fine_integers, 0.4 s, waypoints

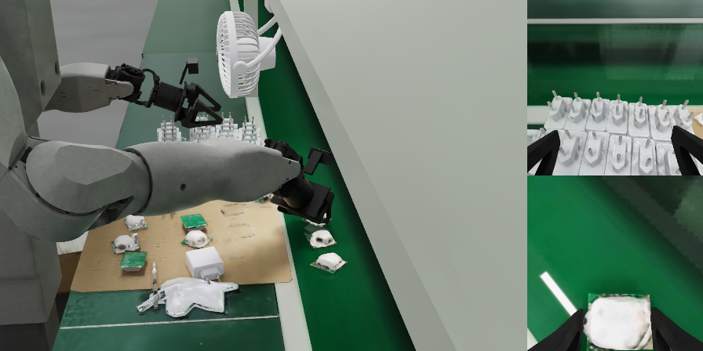R 629 -65 24, 44 46 -77, 73 -68 0, 51. L 443 235 133, 93 -1 -37, -1 -100 0, 89. Camera 423 -1192 678, 8 89 -44, 100 -9 0
62948,-6476,2422,-25043,-10894,-9021,5146,44289,23542,13274,25969,-51,17565,8901

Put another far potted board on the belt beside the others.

62905,-5772,1263,-25104,-10968,-8794,7150,44289,23542,13274,25969,-51,17565,8901
